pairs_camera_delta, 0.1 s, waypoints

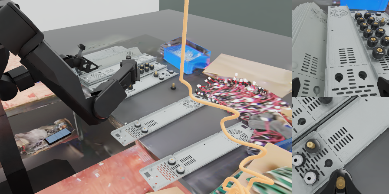R -82 -70 1300, -3 42 91, 100 -5 5, 10. L -310 -189 1466, 72 3 69, 63 38 -67, 99. Camera 687, -1 -86 -50

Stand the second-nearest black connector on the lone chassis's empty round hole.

R: position x=-14 y=+12 z=+16 rotation rx=-0.8 ry=+1.3 rz=+1.8 grip=-10 | L: position x=-1 y=+2 z=+0
